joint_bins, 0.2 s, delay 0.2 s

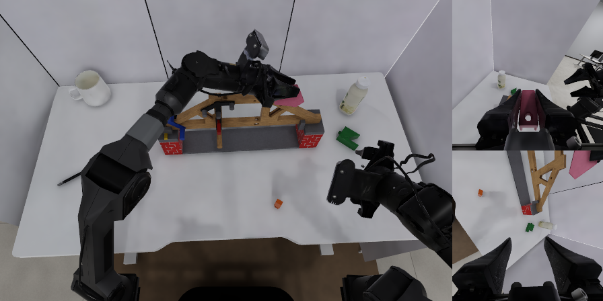R joints 39 53 -51 -25 62 -38, 227 -237 279, 63 1 -78, 77 -17 62, 60. L joints -29 122 -118 -71 60 66, 403 -106 324, 5 -96 -29, -95 -13 28, 26. Camera -5 23 834, 44 2 -90, 1 -100 -2

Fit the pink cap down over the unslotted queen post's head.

118 127 128 136 126 146 152 132 133 125 130 127 144 0
